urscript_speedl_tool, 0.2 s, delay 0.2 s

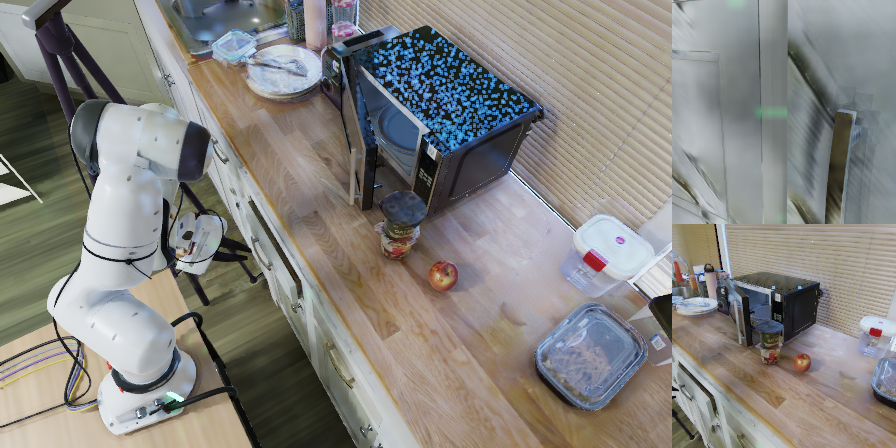R -268 1111 674, 84 53 13, 48 -83 28, 28. Camera 983, 0 82 57, 100 0 0

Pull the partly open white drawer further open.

speedl(in_tool([0.002, -0.005, 0.031, 0.00, 0.00, 0.00]), a=5)
rq_move(175)
